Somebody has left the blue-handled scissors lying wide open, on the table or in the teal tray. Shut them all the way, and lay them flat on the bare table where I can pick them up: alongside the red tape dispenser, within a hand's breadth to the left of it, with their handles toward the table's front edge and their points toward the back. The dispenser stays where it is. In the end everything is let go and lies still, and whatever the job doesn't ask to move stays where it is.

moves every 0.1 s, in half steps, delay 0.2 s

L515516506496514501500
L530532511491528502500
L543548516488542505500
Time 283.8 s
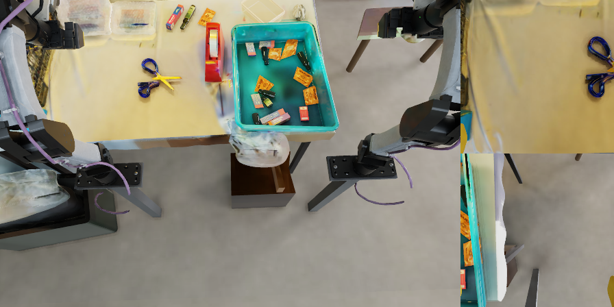C569 R607671402496590543600504501093 L384668392496588548600502504093

L552556521486550504500
L556556524487554503500
L556554524487556503500
L558554523487558503500
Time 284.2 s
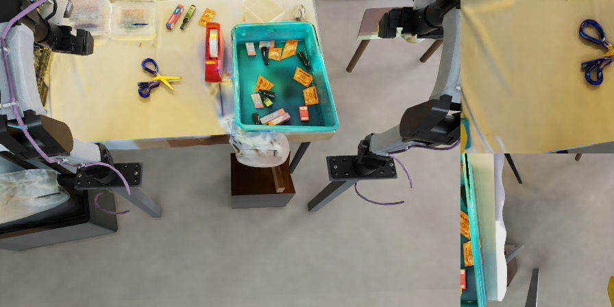C569 R607671402496590543600504501093 L390675394503591541598505483093

L559556521487558501500
L559556519487558501500
L559556519487558501500
L560556517487558501500
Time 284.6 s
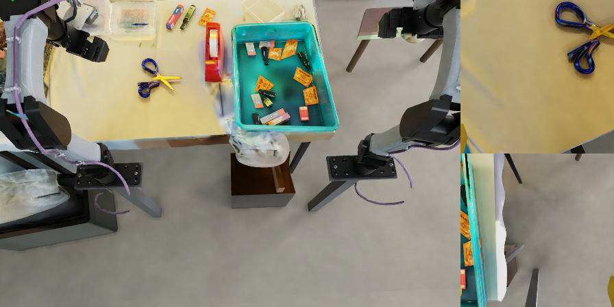C569 R607671402496590543600504501093 L397684397510594532590505457093

L560558515485558500500
L558560514485558502500
L559560512487558503500
L559558510488558505500
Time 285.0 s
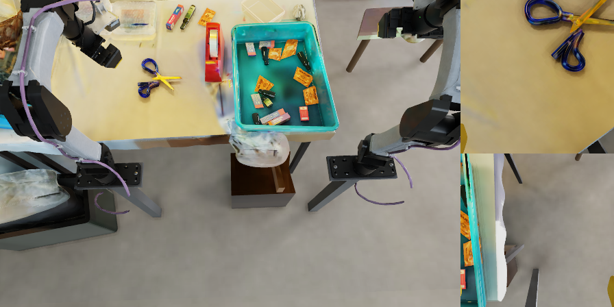C569 R607671402496590543600504501093 L405692401515597522575503434093

L557558510490558507500
L556558509491556510500
L551560510492556512500
L545562509494556515500
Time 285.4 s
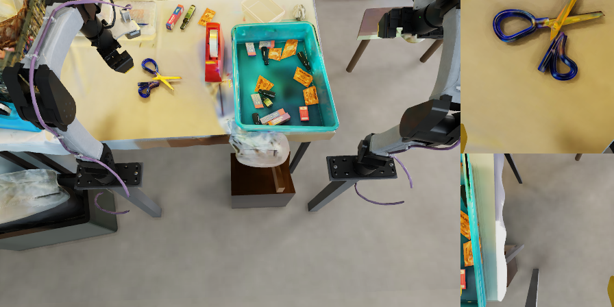C569 R607671402496590543600504501093 L415701404516598513554502416093

L543564510493556519500
L541564509491554518500
L541564509490554520500
L537554510493552519500
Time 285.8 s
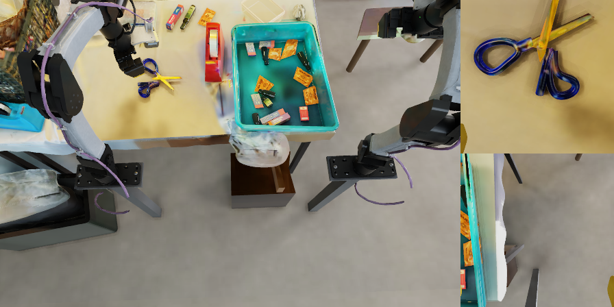C569 R607671402496590543600504501093 L423710407512599507529503404093

L532540513498546516500
L527526516499540512500
L515514513500528508500
L512512510500524508500
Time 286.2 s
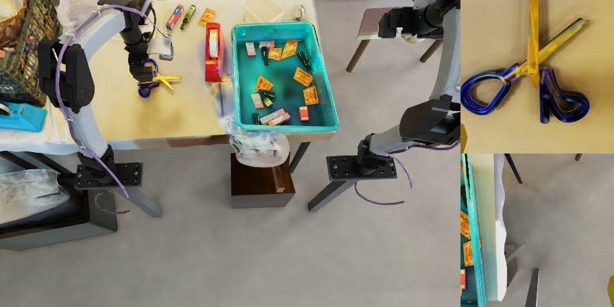C569 R607671402496590543600504501093 L429719408506600502506501400093

L511512505498522508500
L513514504495522509500
L513514504495520509500
L512514501495518509500
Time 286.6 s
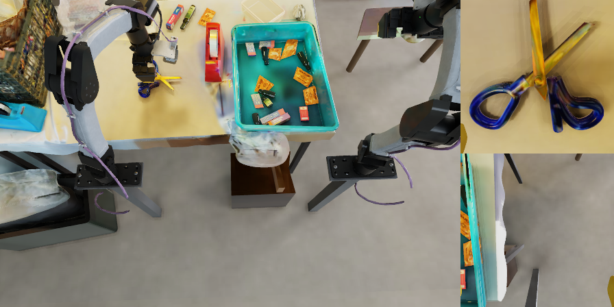C569 R607671402496590543600504501093 L431721410504600502496502400093

L510512501496518507500
L510512501496518507500
L506508502496514507500
L504504499496510505500
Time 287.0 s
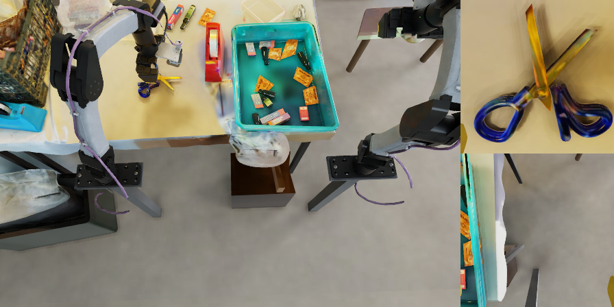C569 R607671402496590543600504501093 L433723411502600502489502401093

L501500498496506505500
L499500496496504505500
L499500496495504505500
L501500496495504503500
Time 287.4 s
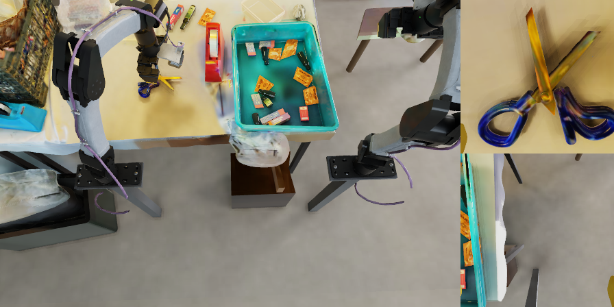C569 R607671402496590543600504501093 L434724411502600502487502401093

L500500494495504503500
L495502488493502504500
L496502486493502504500
L497502489495500503500
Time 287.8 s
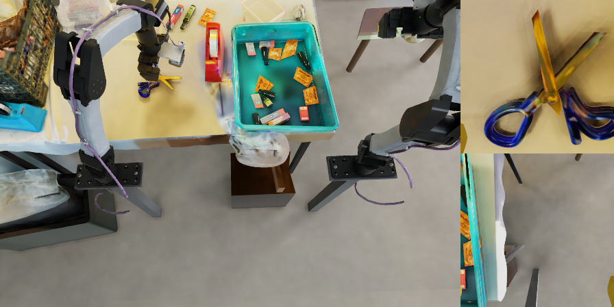C569 R607671402496590543600504501093 L434724412501600502485502401093

L496500493
L497500495
hold
hold
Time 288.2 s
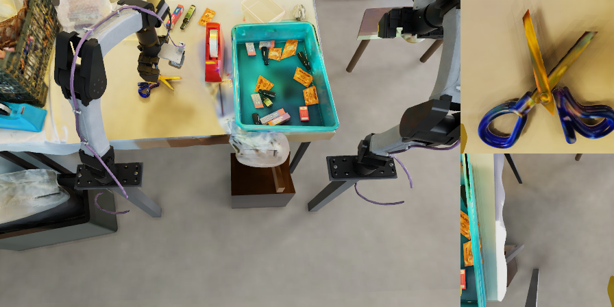C569 R607671402496590543600504501093 L434724411500600500485500401093

hold
L513516491
L525532484
L535556479500502500500
L538568484
L528554497505496497500
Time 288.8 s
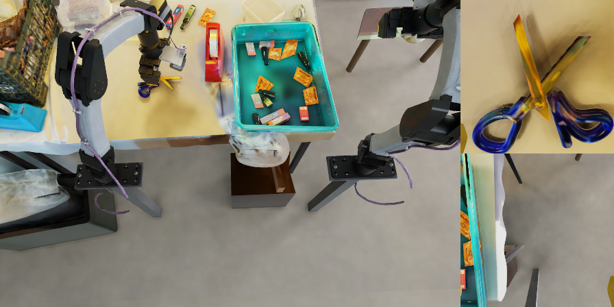C569 R607671402496590543600504501093 L436727408499600498482498402093

L518552509505494497500
L511550513507494496500
L507548510505494497500
L506546508505496497500
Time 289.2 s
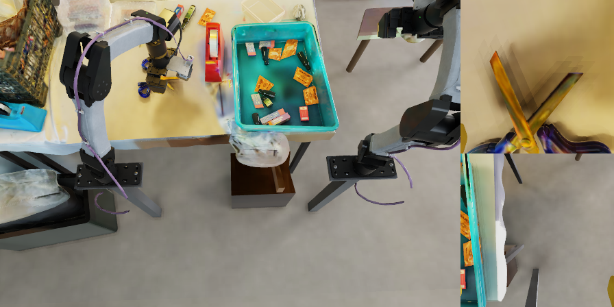C569 R607671402496590543600504501093 L439734406499600498482498402093

L507536510505496497500
L506530508505496497500
L506522508
L505520505
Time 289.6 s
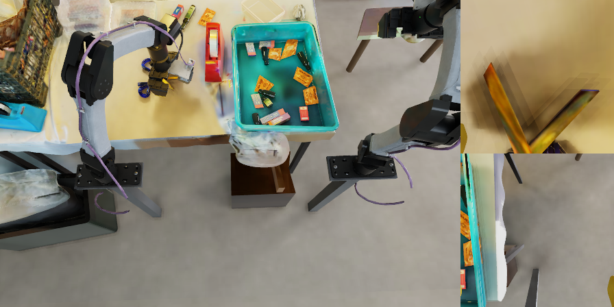C569 R607671402496590543600504501093 L439738407499600499482499402093

L505518505502492499486
L505516505501488498486
L506516510501478498464
L506514516501468498471
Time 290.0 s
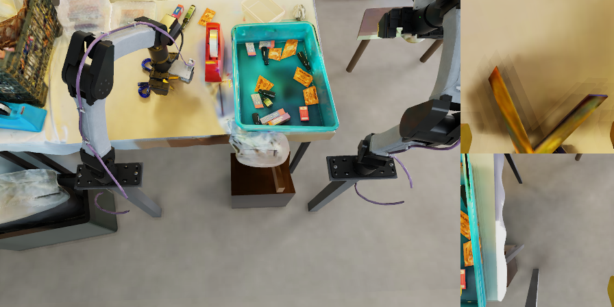C569 R607671402496590543600504501093 L440738407499600499483499401080

L506512516502472499486
L508504525505468497472
L508500529505464497472
L506500529505468497485
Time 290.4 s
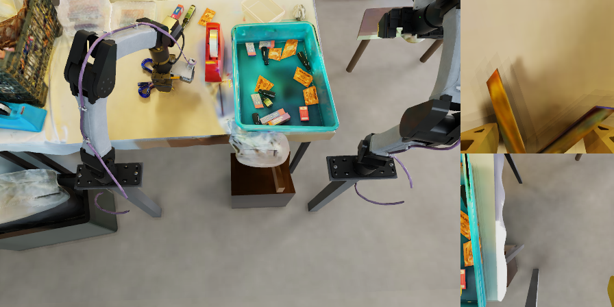C569 R607671402496590543600504501093 L440740407498600498494498400038

L503502526502466499476
L500502523502462499476
L500502521502468499489
L497500518502476499489
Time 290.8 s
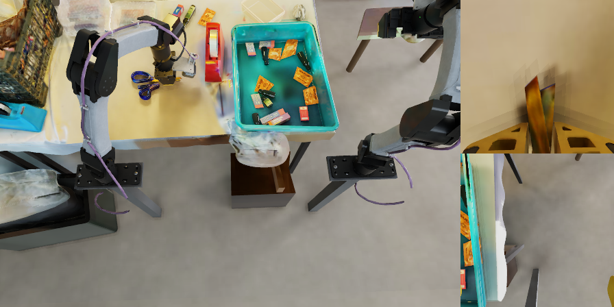C569 R607671402496590543600504501093 L441740410499600499508499400012

L498500514502484499489
L496500513502488499490
L496500513501490498490
L496500513501492498490
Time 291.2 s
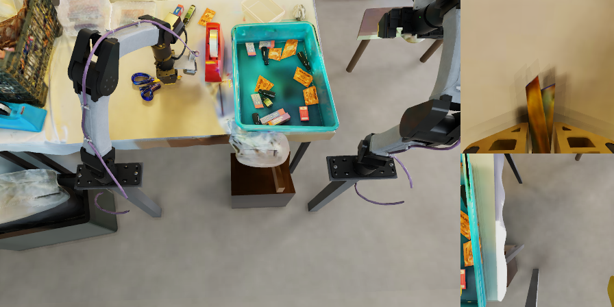C569 R607671402496590543600504501093 L441740410499600499515499401011

L497500512501494498490
L499500504
hold
hold
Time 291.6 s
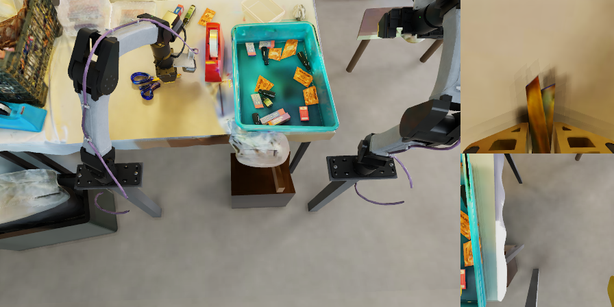C569 R607671402496590543600504501093 L440740412499600500518500402011

hold
L502500501501500498540
L500500500501500498540
L487500494501492498540
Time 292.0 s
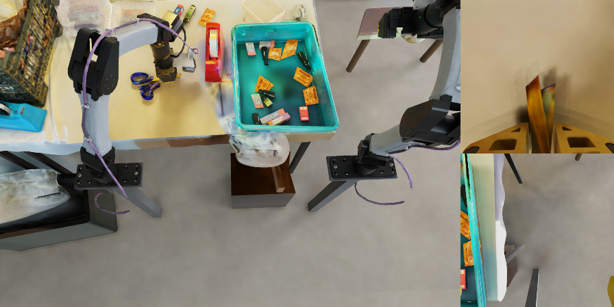C569 R607671402496590543600504501093 L440740412499600500518500402021

L474500491501486498540
L457500484500476500537
L446498477501472498518
L444498476502470499500
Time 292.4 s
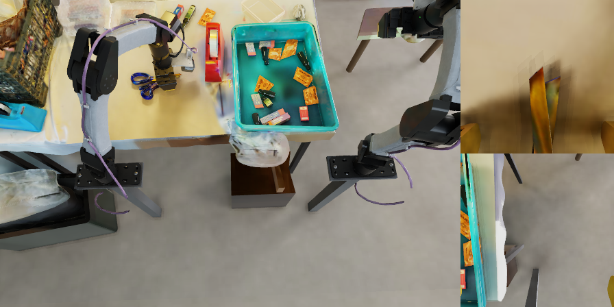C569 R607671402496590543600504501093 L438741411499600499523499403090

L448498477502472501500
L464498481502480501500
L476498483502486501500
L483498485502492501500
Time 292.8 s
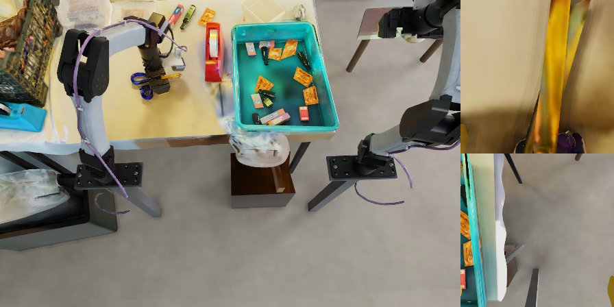C569 R607671402496590543600504501093 L431741410500600499536499407092

L487498486
L489498487500496500460
L489498487500496500460
L490498485500498500460
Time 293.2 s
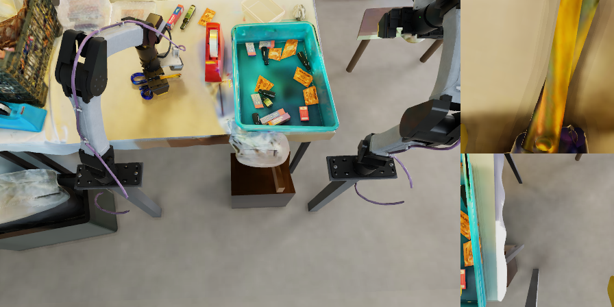C569 R607671402496590543600504501093 L430741410500600500539500408074

L494498486500500500460
L495498488500500500460
L496496491500500500460
L499496496500500500460
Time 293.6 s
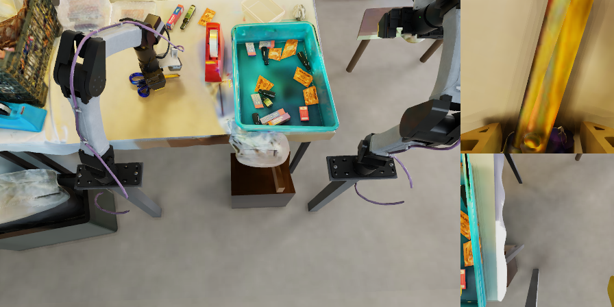C569 R607671402496590543600504501093 L429741408500600500540500408047

L505476504500492500490
L512454510500486500490
L525434522500470500490
L541418539504458499490
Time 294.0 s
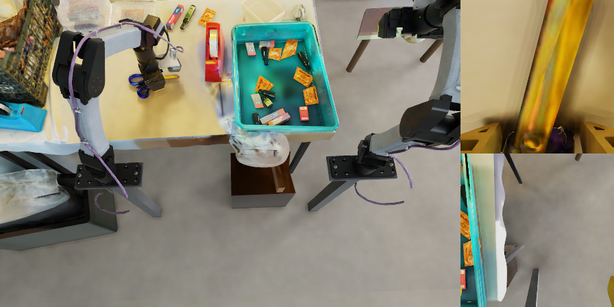C569 R607671402496590543600504501093 L428740407499600498542498409047

L534436533504466499490
L524470511500480500490
L510500493493490502490
L508504494493496502490
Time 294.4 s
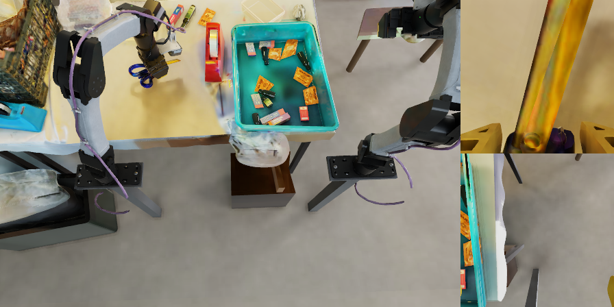C569 R607671402496590543600504501093 L432729413501600503557502418047

L511504499
L512504503
L513504506
L510504507
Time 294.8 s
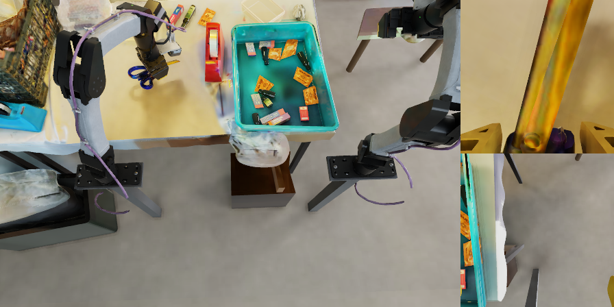C569 R607671402496590543600504501093 L432730411499600500559500419047

L507500506
L503498505
L501498504
hold
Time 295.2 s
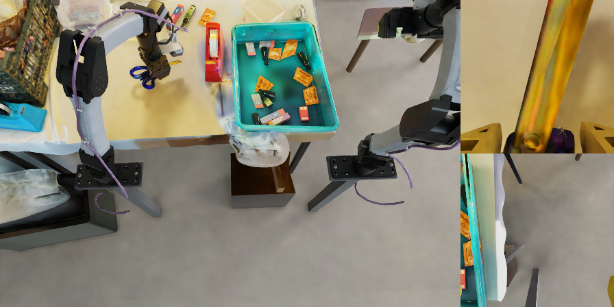C569 R607671402496590543600504501093 L433730412499600500559500419047

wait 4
L507502506500484500490
L513502512500468500490
L520504516500454500490
L525504515500448500490
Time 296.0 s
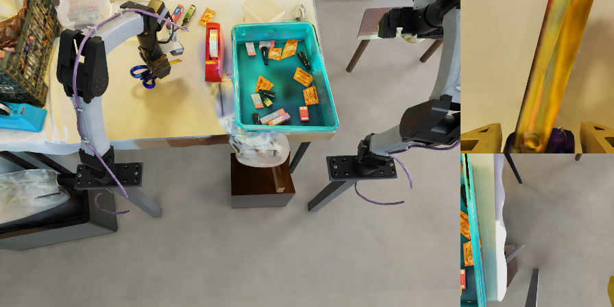C569 R607671402496590543600504501093 L433730413499600500563500422047

L523504513500444500490
L523504515500442500490
L521504514500440500490
L523504515500438500490
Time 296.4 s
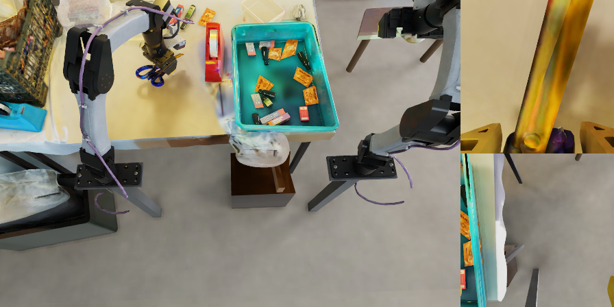C569 R607671402496590543600504501093 L437731416499600500580500440047

L523504515500438500490
L523504515498440499490
L521504514498440499490
L521506514498440501490
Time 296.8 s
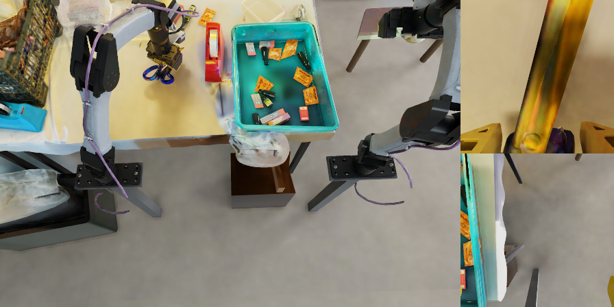C569 R607671402496590543600504501093 L441731419500600500593500464047

L521506512498438501490
L523506513498438501490
L522508510498440501490
L520512512499440502490
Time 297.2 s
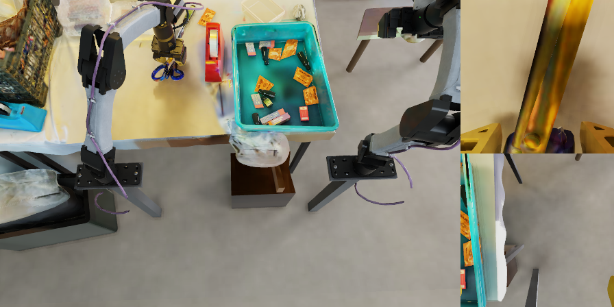C569 R607671402496590543600504501093 L445732422500600500600500492047

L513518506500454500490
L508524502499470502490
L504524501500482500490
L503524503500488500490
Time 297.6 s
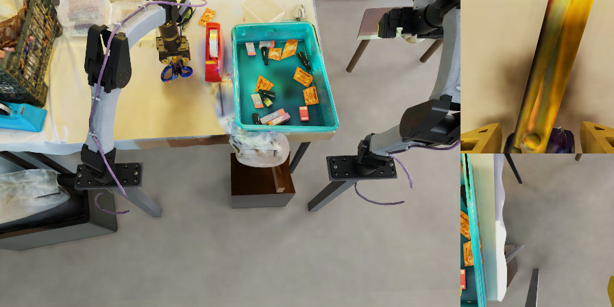C569 R607671402496590543600504501093 L447734424499600499599501515047

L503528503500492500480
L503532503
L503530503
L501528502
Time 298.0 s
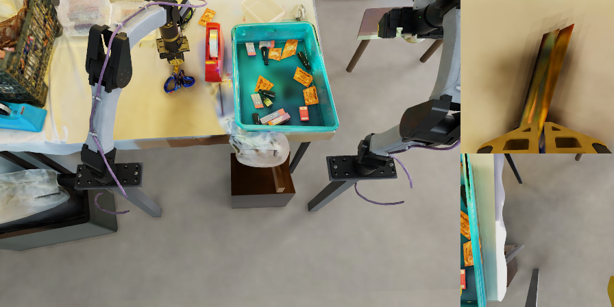C569 R607671402496590543600504501093 L448735424499600498598501519000

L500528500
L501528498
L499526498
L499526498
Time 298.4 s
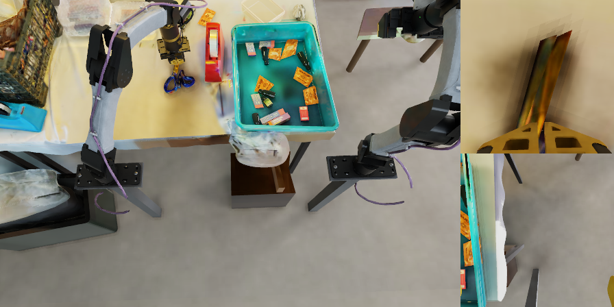C569 R607671402496590543600504501093 L448736424500600499598500520000

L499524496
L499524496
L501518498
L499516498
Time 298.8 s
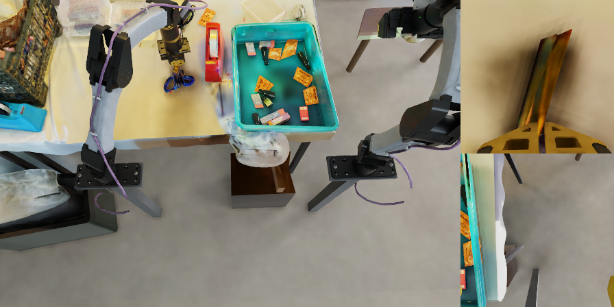C569 R607671402496590543600504501093 L448737424500600499598500520000

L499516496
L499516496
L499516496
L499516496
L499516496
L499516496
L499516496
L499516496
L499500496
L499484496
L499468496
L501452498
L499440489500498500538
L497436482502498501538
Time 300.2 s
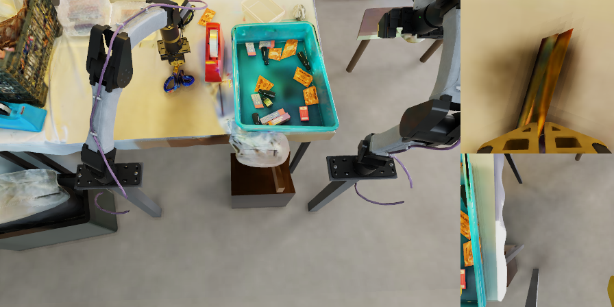C569 R607671402496590543600504501093 L448736424500600499598501520000

L493430467499496502540
L493412459502494501540
L493414467504494499540
L492424475504496499528
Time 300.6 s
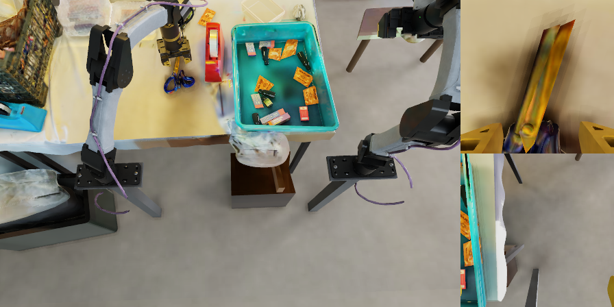C569 R607671402496590543600504501093 L448733422499600497598502522065

L492444485504498499512
L491458487
L491460489
L491460489
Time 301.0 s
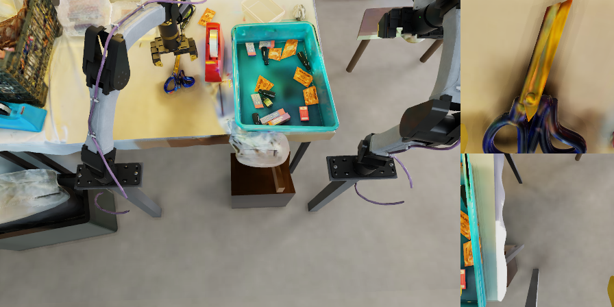C569 R607671402496590543600504501093 L448729420499600498597502523092

L493462490
L495468495
L497484497
hold
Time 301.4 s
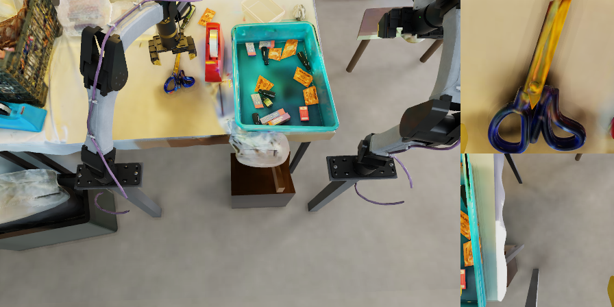C569 R607671402496590543600504501093 L448724419500600499597500523092

L499506502
L501506502
L501506502
L501506502
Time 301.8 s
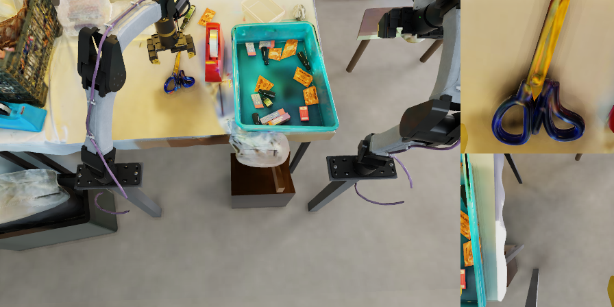C569 R607671402496590543600504501093 L447723418500600499597501523092

L501506502
L501506502
L501506502
L501506502
L501506502
L501528496
L503552490
L503570488
L509566498505498497500
L513548512512498495500
L513538520512498493500
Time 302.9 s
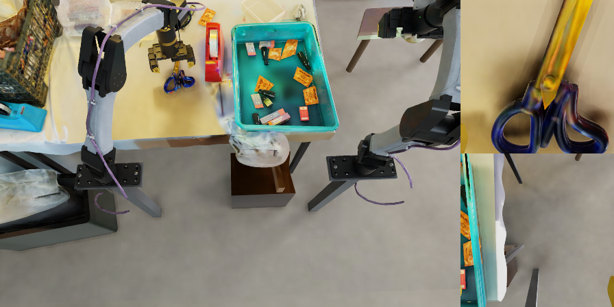C569 R607671402496590543600504501093 L446733414497600494597505523092

L511528520510500494500
L510520517509500496500
L506518514507500498500
L504518507
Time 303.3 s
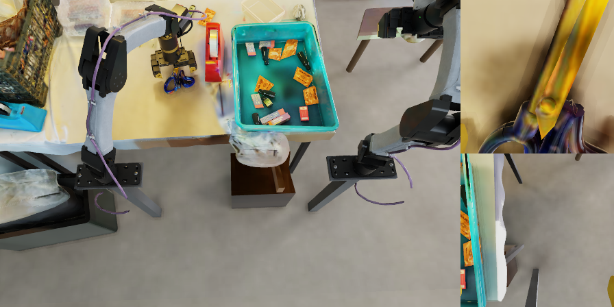C569 R607671402496590543600504501093 L447738415499600497597502524092

L504514507
L503512505
L503510505
L503510505
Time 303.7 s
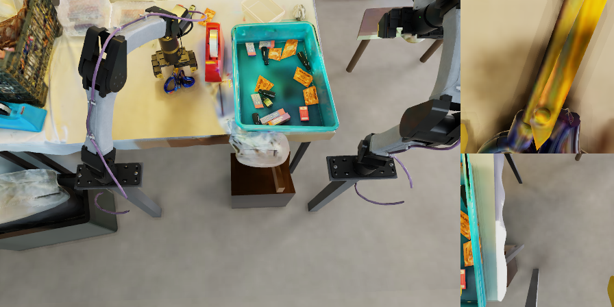C569 R607671402496590543600504501093 L447739416499600498597501524092

L501510502500500500460
L501510502500500500460
L499510502500500500460
L500510500500500500460
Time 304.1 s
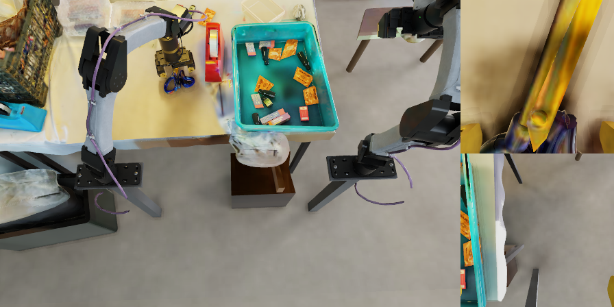C569 R607671402496590543600504501093 L448739416500600499597500524053

L498510499498500501460
L498508499498500501460
L499508498498500501460
L499498502
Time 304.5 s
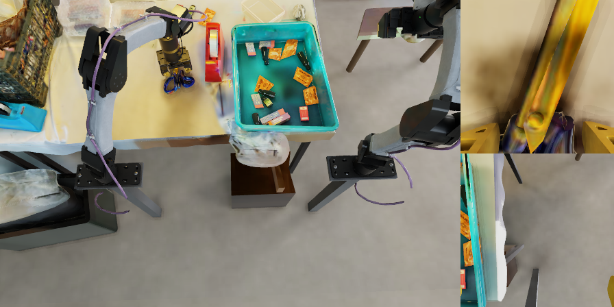C569 R607671402496590543600504501093 L448739416500600500597500524050

L499486504
L501474519
L502462532
L500464529
L496466513
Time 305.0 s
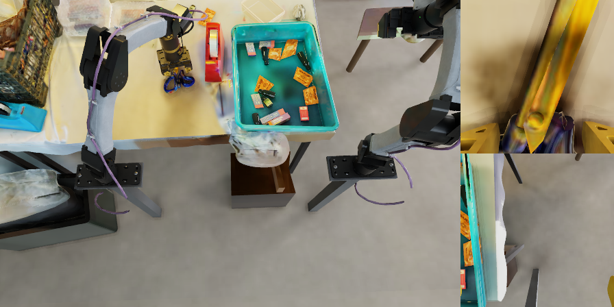C569 R607671402496590543600504501093 L449739418500600499597501524050

L490468499
L489470501
L491470504
L492470506
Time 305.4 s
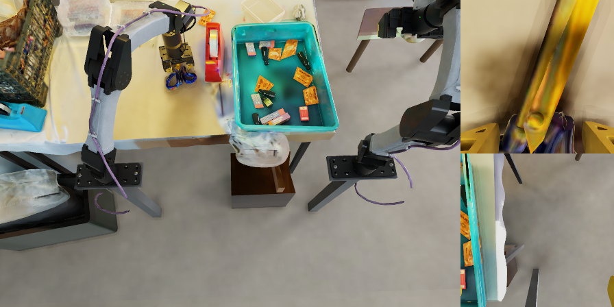C569 R607671402496590543600504501093 L449738419499600498597501524050

L492474506
L493480502
L496488501
L500490500
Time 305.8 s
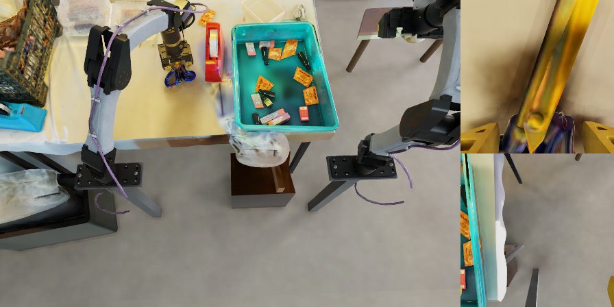C569 R607671402496590543600504501093 L448736420499600498597501525050

L501490502
L503490503
L503490503
L503490505
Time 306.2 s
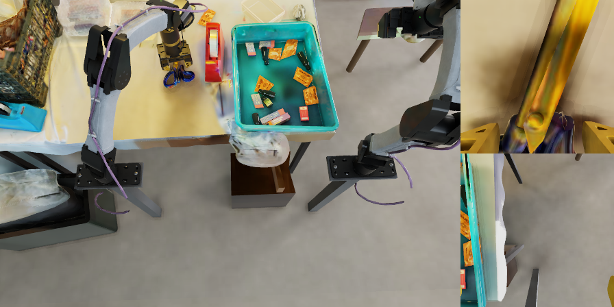C569 R607671402496590543600504501093 L448736420499600497597502524049

L503490503
L501492502
L502494501
L502494501
L502494501
L501494502
L502494501
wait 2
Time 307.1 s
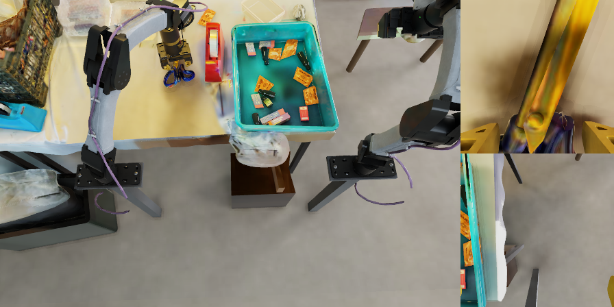C569 R607671402496590543600504501093 L448735420499600498597501524049

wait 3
L500508508
L500514515
L500518521
L500522521500498500490
